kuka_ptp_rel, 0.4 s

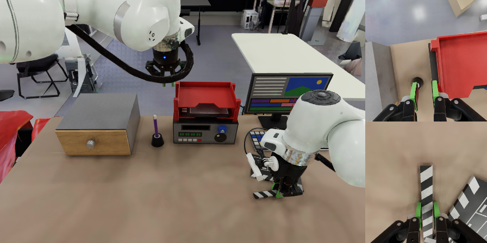R joints -83 65 101 -150 -68 106 -30, 375 -288 14, 0 -1 -100, 99 14 0, 22. L joints -26 19 -7 -84 15 122 -35, 656 54 243, 35 -1 -94, -4 -100 0, 26. Camera -9 15 598, 78 -1 -62, -1 -100 0

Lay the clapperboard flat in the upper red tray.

R: PTP_REL {A1 -0.51, A2 0.07, A3 0.93, A4 0.01, A5 0.89, A6 -0.52, A7 -0.25}
R: GRIP(0.3)
L: PTP_REL {A1 4.04, A2 -16.95, A3 1.84, A4 -20.28, A5 -4.18, A6 4.48, A7 6.22}
L: GRIP(79.0)
